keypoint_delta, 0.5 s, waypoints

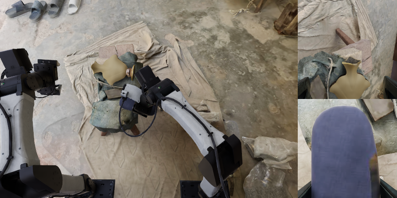R -51 677 277, -44 89 13, 29 0 96, 62. L -365 575 365, 0 76 65, 7 -65 76, 82. Camera 1031, 0 91 41, 100 0 0

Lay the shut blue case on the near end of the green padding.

R396515518505500542489491491 L500500500500496504499503497
